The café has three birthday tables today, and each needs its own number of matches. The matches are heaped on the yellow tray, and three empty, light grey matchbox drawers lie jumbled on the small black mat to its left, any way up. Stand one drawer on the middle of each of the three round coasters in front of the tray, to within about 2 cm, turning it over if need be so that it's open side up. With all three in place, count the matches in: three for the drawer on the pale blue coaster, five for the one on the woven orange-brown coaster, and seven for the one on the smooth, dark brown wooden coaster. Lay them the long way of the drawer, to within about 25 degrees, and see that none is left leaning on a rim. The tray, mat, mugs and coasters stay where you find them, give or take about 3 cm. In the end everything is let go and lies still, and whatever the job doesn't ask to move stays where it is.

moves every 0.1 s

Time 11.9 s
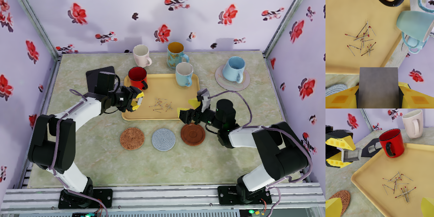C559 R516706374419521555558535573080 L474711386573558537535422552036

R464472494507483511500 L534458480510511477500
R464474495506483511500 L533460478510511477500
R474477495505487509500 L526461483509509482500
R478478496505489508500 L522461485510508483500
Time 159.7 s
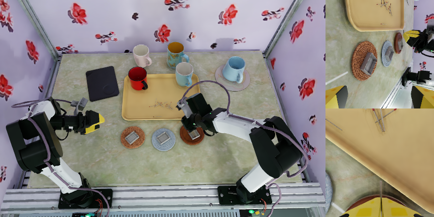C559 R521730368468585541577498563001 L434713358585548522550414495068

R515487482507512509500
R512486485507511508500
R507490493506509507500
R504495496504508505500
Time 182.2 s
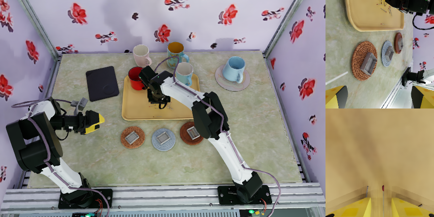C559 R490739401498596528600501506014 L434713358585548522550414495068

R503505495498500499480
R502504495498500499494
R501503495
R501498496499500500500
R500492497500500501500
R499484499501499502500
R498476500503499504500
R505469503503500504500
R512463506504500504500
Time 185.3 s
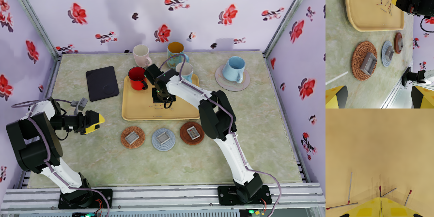C559 R496734399498596529600501506000 L434713358585548522550414495068

R521482475509489505500
R517466481515488509500
R516466483516487510500
R516474483516487509500
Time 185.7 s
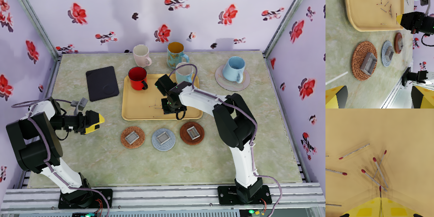C559 R507733384494595531598500519000 L434713358585548522550414495068

R518480482514487508500
R519481481514488507500
R520479481514487508500
R520478480515487508500
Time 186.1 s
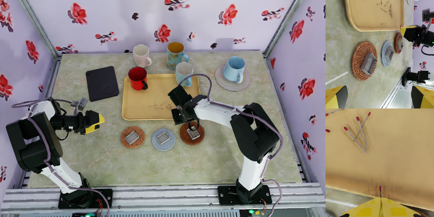C559 R516732373488593535595501531000 L434713358585548522550414495068

R520479479514487508500
R518481481514488507500
R515483483513489507500
R511485488511490506500
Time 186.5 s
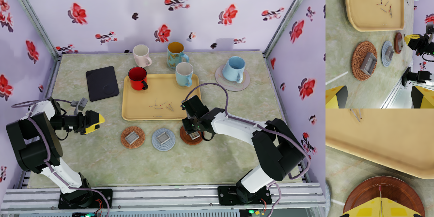C559 R524730364481590540591501541000 L434713358585548522550414495068

R508490491509492505500
R505495495507494504500
R504499495505495503500
R503498496504496503500
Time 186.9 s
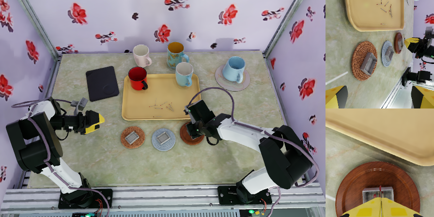C559 R527731360479589540589500546000 L434713358585548522550414495068

R502496498505497504500
R502495499505497504500
R502495499505498504500
R502496498505498503500
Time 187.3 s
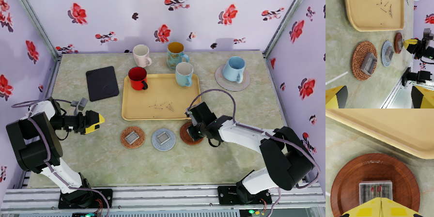C559 R529733359479590538587500549000 L434713358585548522550414495068

R502495499505498504500
R500494501505498504500
R499492503505499504500
R498491503505499505500
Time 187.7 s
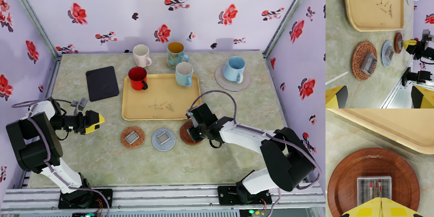C559 R530734358479590538587499550000 L434713358585548522550414495068

R498491503505500505500
R498491503505500505500
R498492504505500504500
R498496503503500502500
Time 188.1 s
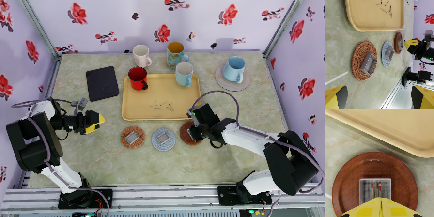C559 R529732358476588541587500550000 L434713358585548522550414495068

R499499502
hold
hold
hold
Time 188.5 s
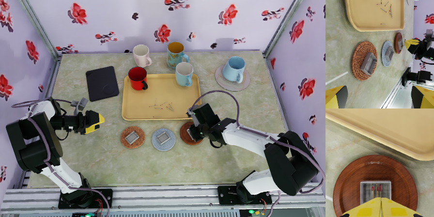C559 R529731359475587542587501550000 L434713358585548522550414495068

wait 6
R499505498498499499500
R498508498497499498500
R499510496497499498500
R501512494496499497500
R501509495497499498500
R501508496497499498500
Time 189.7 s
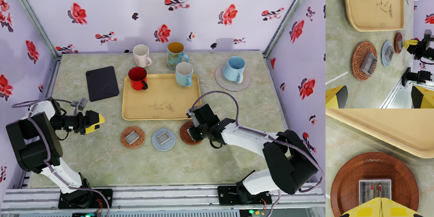C559 R529732358476588541587500550000 L434713358585548522550414495068

R500508496498499498500
R500507497
R500507497498500499514
R500506497498500499509
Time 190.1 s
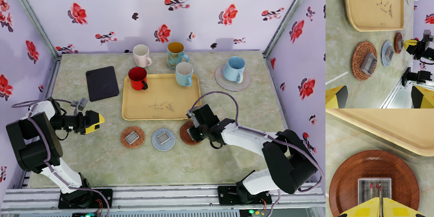C559 R530733358477589540587500550007 L434713358585548522550414495068

R498495500501500501506
R496483503505500504500
R488479511505495503500
R480476518506490502500
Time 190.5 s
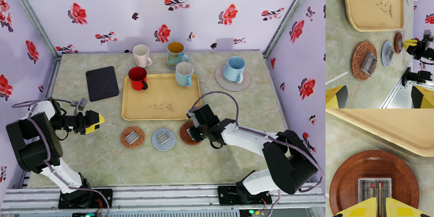C559 R530733358476588540586500551009 L434713358585548522550414495068

R469479526503482499500
R462484530500477496500
R461492528497474493500
R464497523495473491500
